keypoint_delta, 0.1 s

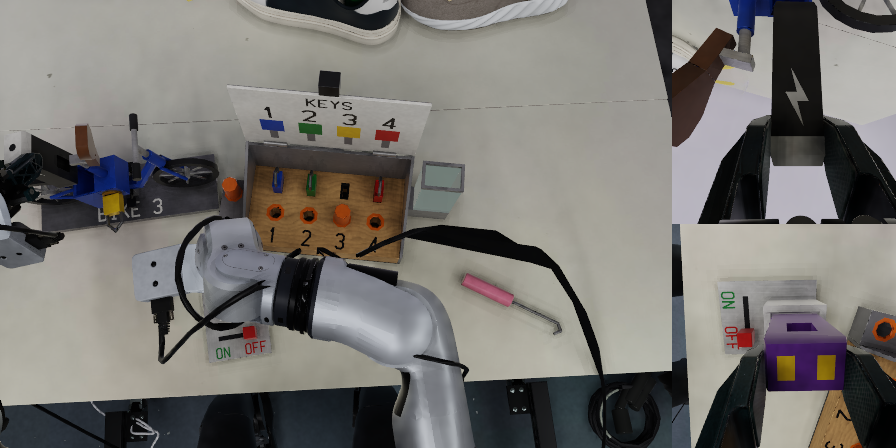R -139 711 121, -26 97 -3, -17 -1 99, 38. L -358 652 252, 9 69 72, -95 26 -14, 26. Camera 835, 0 96 27, 100 0 0

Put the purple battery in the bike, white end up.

R502466502492499536505500461 L500500500525494503475507496
